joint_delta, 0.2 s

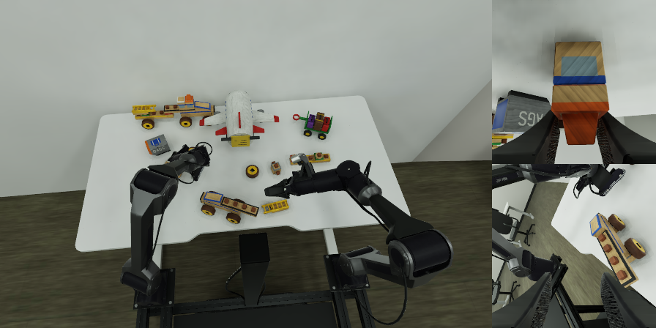R joints 11 74 -38 72 63 -53, 204 -76 234, 9 89 -46, 46 -44 -77, 45. L joints -26 125 -77 55 62 53, 419 281 47, 28 65 -70, -92 40 0, 31. Camera -145 19 1007, 50 -3 -87, -7 -100 -1

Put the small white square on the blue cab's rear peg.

R500500500500500500501 L500510505499494494469
